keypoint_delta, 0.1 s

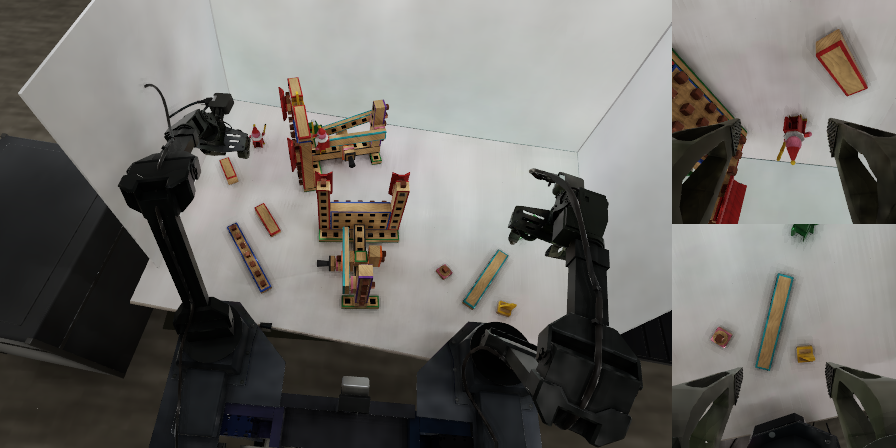R 418 751 381, 7 99 15, 91 0 -42, 66. L -267 848 710, 18 92 35, -97 11 21, 64. Camera 996, 1 87 50, 100 -1 0

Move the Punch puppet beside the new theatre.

R500490507497498510507499511 L506495517486496507496500512
